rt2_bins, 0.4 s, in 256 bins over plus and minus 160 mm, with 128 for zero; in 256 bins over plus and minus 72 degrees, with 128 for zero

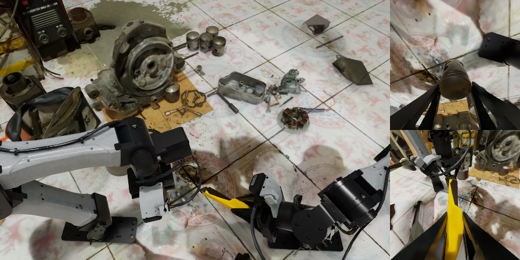R 18 -84 184, 31 85 -43, 92 -38 -9, 27. L 73 122 129, 2 -4 -100, -27 96 -4, 57. Camera -210 10 801, 58 2 -81, 4 -100 0

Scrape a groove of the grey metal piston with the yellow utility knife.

0 135 154 120 129 128 127 255 97 114 155 114 115 87 214
